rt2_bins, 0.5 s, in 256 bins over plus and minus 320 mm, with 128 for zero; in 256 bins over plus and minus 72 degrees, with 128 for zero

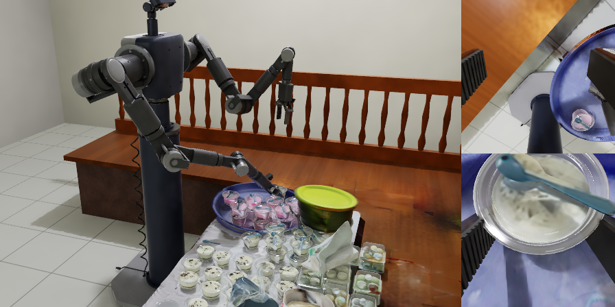R 492 195 39, 39 57 -72, 82 -58 -1, 63. L 458 407 337, -5 1 -100, 64 -76 -4, 75. Camera 936 -1681 945, -32 88 -34, 94 34 0

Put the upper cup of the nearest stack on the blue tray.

0 126 125 129 128 128 128 0 128 128 128 128 128 128 1
